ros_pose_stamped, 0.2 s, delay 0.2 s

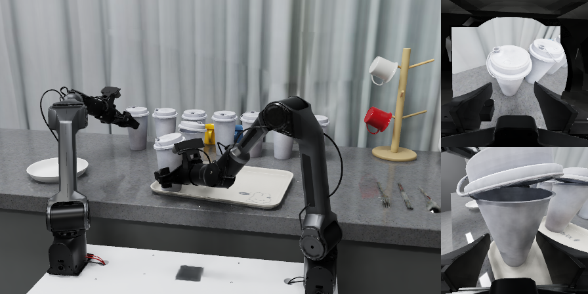R 261 113 59, 63 74 -22, 76 -65 -1, 89. L 577 367 112, 72 -47 -51, -52 -85 4, 89. Camera -910 -228 513, 94 16 -30, 17 -99 0
right_pose: {position: {x: 0.2615, y: 0.1132, z: 0.0588}, orientation: {x: -0.710, y: -0.326, z: -0.566, w: 0.264}}
right_gripper: {position: 0.0890}
left_pose: {position: {x: 0.5770, y: 0.3665, z: 0.1117}, orientation: {x: 0.839, y: -0.224, z: 0.472, w: 0.152}}
left_gripper: {position: 0.0889}

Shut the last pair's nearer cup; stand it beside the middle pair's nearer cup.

right_pose: {position: {x: 0.2616, y: 0.1129, z: 0.0593}, orientation: {x: -0.710, y: -0.328, z: -0.565, w: 0.261}}
right_gripper: {position: 0.0636}
left_pose: {position: {x: 0.4926, y: 0.3565, z: 0.1329}, orientation: {x: 0.848, y: -0.228, z: 0.455, w: 0.147}}
left_gripper: {position: 0.0402}
